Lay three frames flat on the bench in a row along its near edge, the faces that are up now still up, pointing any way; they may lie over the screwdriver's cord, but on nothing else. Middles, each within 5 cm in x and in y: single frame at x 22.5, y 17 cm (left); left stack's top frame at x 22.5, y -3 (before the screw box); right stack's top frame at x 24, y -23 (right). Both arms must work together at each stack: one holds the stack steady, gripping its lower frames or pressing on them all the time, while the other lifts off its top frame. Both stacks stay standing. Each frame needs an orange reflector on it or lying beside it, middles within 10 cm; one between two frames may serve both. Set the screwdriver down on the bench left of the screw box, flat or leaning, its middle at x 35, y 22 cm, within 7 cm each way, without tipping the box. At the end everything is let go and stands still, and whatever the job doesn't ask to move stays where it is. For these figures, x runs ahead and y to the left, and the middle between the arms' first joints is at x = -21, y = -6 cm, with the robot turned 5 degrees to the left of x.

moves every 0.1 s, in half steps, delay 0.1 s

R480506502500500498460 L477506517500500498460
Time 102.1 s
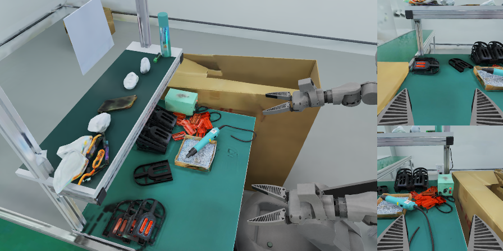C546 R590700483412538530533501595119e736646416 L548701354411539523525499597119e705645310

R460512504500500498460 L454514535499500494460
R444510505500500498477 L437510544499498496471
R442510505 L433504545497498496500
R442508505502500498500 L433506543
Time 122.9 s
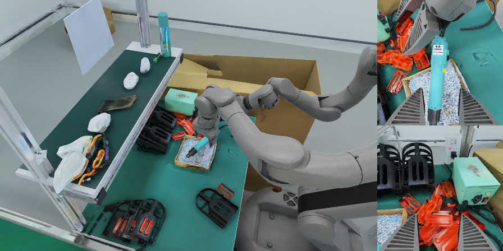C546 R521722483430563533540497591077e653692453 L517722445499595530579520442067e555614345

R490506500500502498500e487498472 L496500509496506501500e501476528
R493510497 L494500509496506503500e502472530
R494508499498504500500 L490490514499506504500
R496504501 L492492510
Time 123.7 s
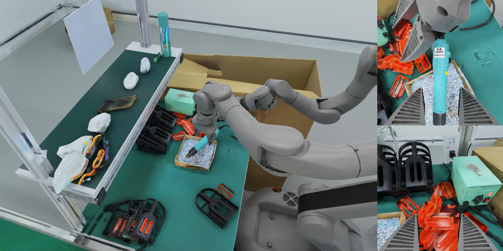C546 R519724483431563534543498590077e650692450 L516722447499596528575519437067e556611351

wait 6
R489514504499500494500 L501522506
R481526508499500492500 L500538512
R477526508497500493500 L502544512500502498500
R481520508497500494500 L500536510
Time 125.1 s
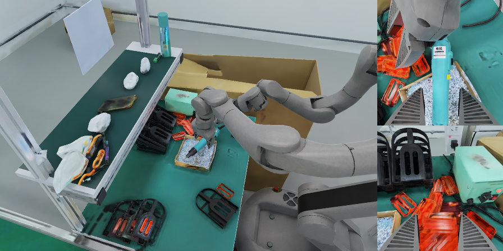C546 R515731485435569533543497590077e644690449 L517731450501596528575518436067e557615356

R493504503 L498514502e502492510
R491506508 L495502507
R489506508 L497506507
R489504508 L499510506502502502500
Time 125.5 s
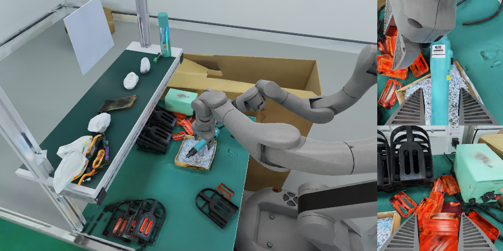C546 R514733485436569533543497590077e642690449 L516733450500596528575518436067e557615358

R491502506 L501512504
R494500503 L500510500
R496498501 L498506498
R496498503 L498504498
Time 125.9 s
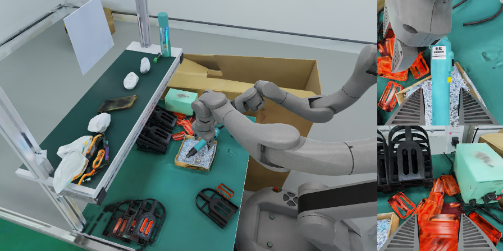C546 R513733485436569533543497590077e642689449 L517734451500596529574519436067e557616358

R496498503 L498504498
R496498503 L500504498
hold
Le501496506
Le501494508
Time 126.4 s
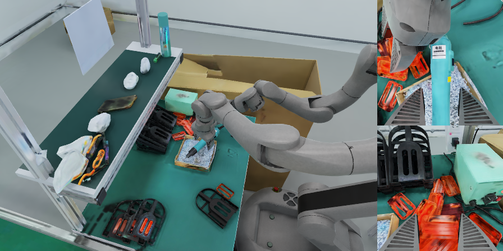C546 R513733486435569533543497590077e642689449 L517735451500596528574519436067e557616358

L499494504
L501496504
hold
hold
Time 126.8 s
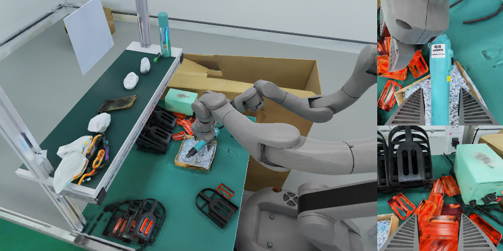C546 R512733486435569533543497590077e642689450 L516735451500596528574519435067e557615358

hold
hold
hold
R500500500500500498483 L500500500500500500460
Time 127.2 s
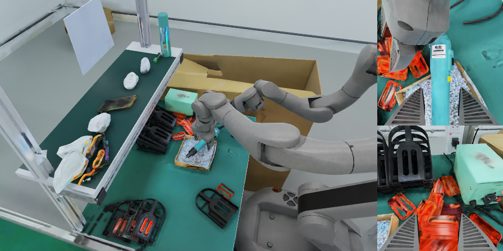C546 R512733486435569533543497590077e642689450 L517735451500596529574519436067e557615358

R500500500500500498483 L500500500500500500460
R502500500500500500490 L500500500500500500460
R502500502498500500490 L500502500498500498464
R502502500498500500490 L500502500498500498464
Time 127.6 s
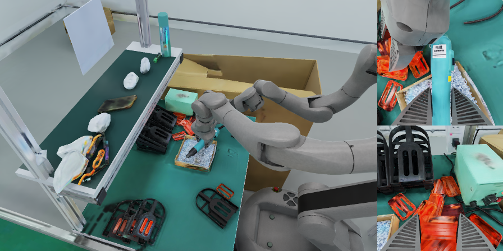C546 R512733486435569533543497590070e641689449 L516735451500596528574519436037e557615358

L500500500500500500464
R502502498
hold
R500466498500494502490 L500476500
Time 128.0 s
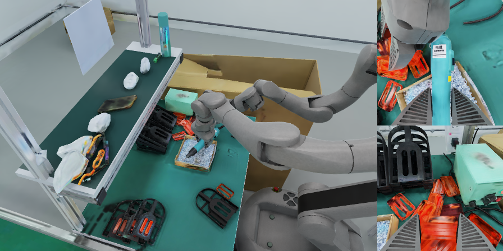C546 R512733486435569532543497590070e641689450 L516735451500596528574519435037e557614359

R500430502503488504490 L500452500
R498410509503480507490 L498432500
R498408511504474509490 L494428503
R498444513503484506490 L494454501
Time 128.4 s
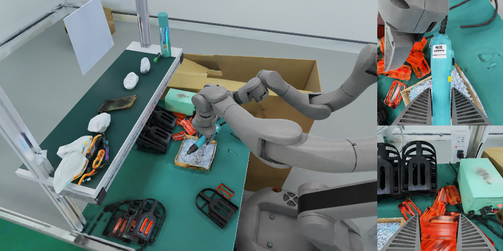C546 R513721485430567525533499595070e640689454 L517727451501596528574518435037e557611357

R498476511505496503490 L494480501
R498494502 L498494500
R498496500 L498494502
L498494502
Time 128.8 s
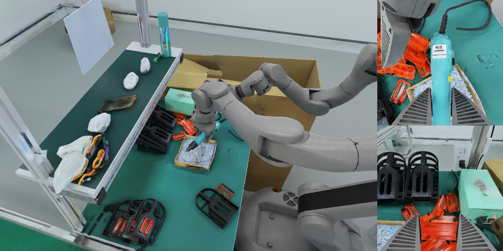C546 R512716487428565523529497596070e640688459 L517723451500596528574519435037e557608356

L498494502
L498494502
hold
hold
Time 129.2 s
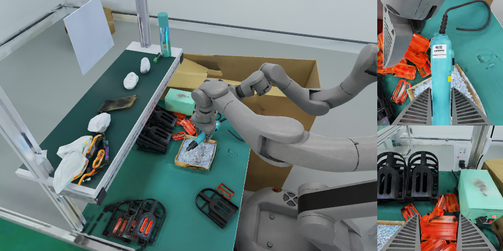C546 R512716487428565523529497596070e640688459 L517722451500596528574519435037e557608356

hold
hold
L492502477500498498490
L486502456
R514502489500484498490 L481502444498496498490
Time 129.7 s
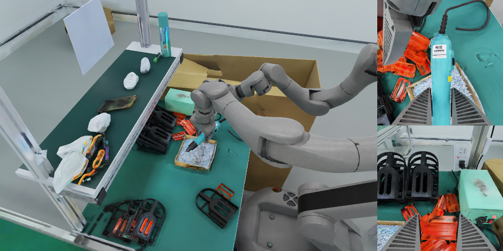C546 R512716487428565523529497596070e642688462 L515722447501596528575518436037e556608354

R528504478500468498490e548494601 L483504442497496496490
R541508482502464498490e565484630 L481504443
R543510492504464497490 L481506441497498496490
R543510490504464497490 L483506440497496496490e499488474
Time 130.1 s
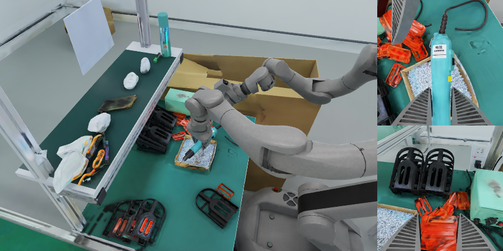C546 R517717481425566504504498600070e650685479 L512723436502596527577515438037e556607347

R542510486504464499490 L481504443
R542510486504464499490e562436604 L475498446498496498490
R544510486504464497490e553430596 L479500445
R543508492504464497490 L481506443497496496490
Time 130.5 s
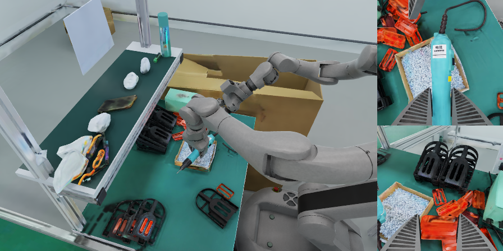C546 R524718475426566484477498597070e661675497 L508723425504597525579513440037e556605341

R539510491504464497490 L481506441
R539510489504464497490 L479506441498496498490
R536504487504464499490 L478504439497496496490e503490481
R534500487502464502490 L476504439e501488486
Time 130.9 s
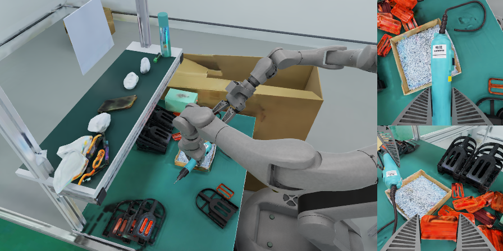C546 R531720471433567468455498589070e666666507 L505724416505597524581510442037e556605337

R534500487502464500490 L475498444498496498490
R532500488502464500490 L477500445
R528496487502464502490 L481504443497496496490
R528496485500464502490e484500501 L480504439
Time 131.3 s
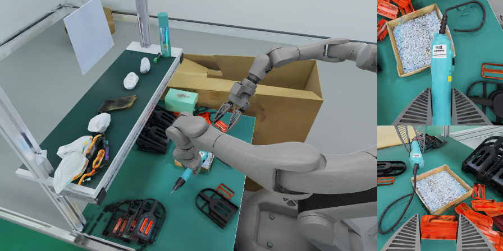C546 R539721466445568452433498574070e667660511 L501724405506597523582508443037e556604334

R527496483500466500490e479506496 L480506439497496496490
R528498476500466500490 L482510438497496496490
R526496477500464502490 L482510438497496496490
R525494479500464502490 L482512436497496496490e500498500
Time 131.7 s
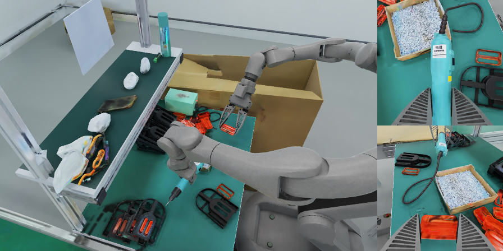C546 R546723461460569440416498554070e663660511 L497724394508597523584506446037e557605331

R523494479500464502490 L482514436495496497490e499498506
R519496482500464502490 L476508450498496498490
R517498483498464502490 L481516453500496498490
R513502483498464502490 L490540457
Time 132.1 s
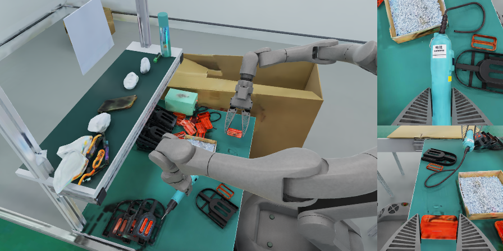C546 R553724456478569431405499530070e656661510 L493726382509597521586503448037e556606331

R513508481498466502490e444490494 L496552468
R505522485498482502490e468484504 L501548484e495528527
R488518500501496504490 L503538493e495520529
R492526501 L496520503
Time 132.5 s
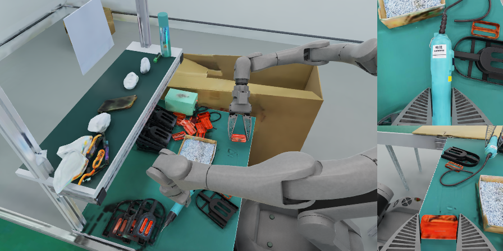C546 R556730453491569428401499512070e649661508 L493736376510597521586502449037e556611334

R497528496 L495514505
R501526496e501490506 L502520500
R501522496e500486510 L504518501
R487504507 L502514502
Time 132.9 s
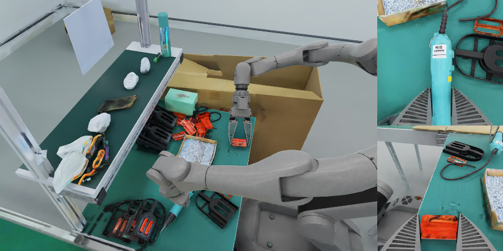C546 R558736451492569428401500511070e648662508 L492738377510597521586502449037e555612336

R487500505 L502510500
R494504501 L502512500
R494506499e498488509 L502514502e500510520
R496508499e496486509 L502516502e498510523
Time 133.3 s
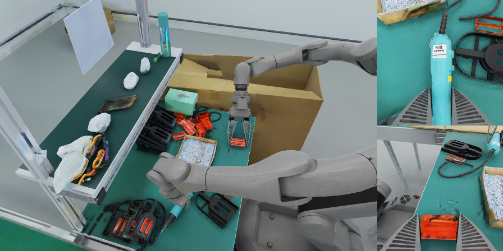C546 R558737452491569428401499511070e648661508 L493739377510597521586502449037e555613337

R485498505 L496508503
R487500505 L496506503
R492500501 L500508498
R494498499 L502508498
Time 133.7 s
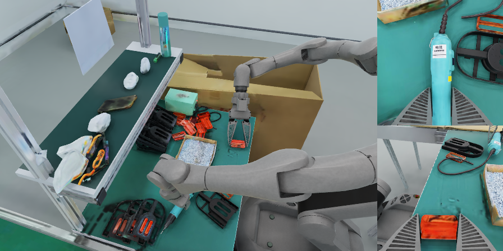C546 R557739452491569428401499511070e648659509 L492741377509597521586503449037e555614340

R494498499 L502506500
R494498499 L504504499
R494498499 L504504499
R494498499 L504504499
R496498499
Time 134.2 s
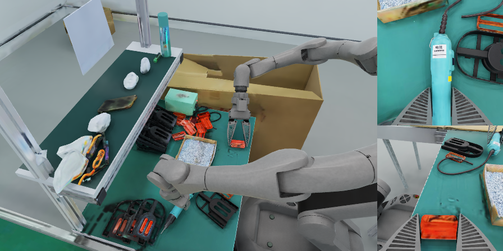C546 R557739452491569428401499512070e647659509 L492741377510597521586502449037e555615340

R498498498
hold
hold
hold
R500498500500500500514 L500500500500500498519
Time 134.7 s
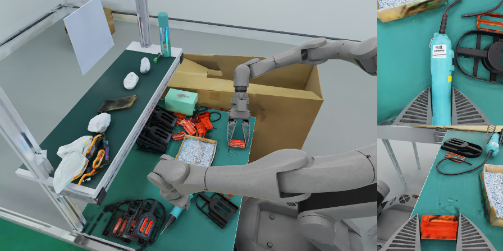C546 R557739452490569428401498512070e647659509 L492741377510597521586502449037e555615340

L500500500500500498519
L498500502500500500518
R500500500500500500491 L500500500498500500505
R500500500500500500490 L497498496
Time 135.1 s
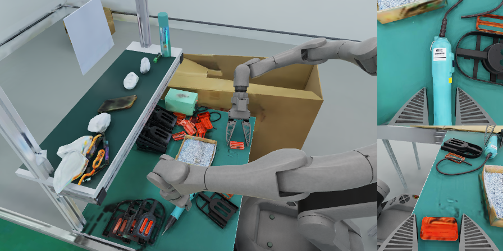C546 R556738452490569428401498512078e647659509 L493742378510597521586502449053e555615341

R500500500500500500494 L497498494
L499500494
hold
hold
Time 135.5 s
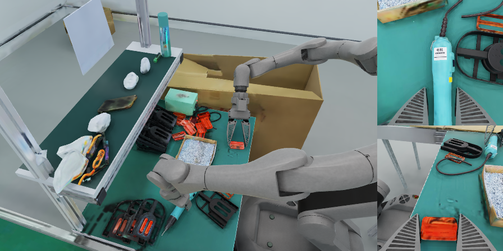C546 R556738452490569428401498512071e648659509 L492741377510597520586502449054e555614341

R498452502 L500454502
R496404503 L501408504
R476402515502508500500 L495406527506492501500
R466426525506516497500 L497430547510484500500
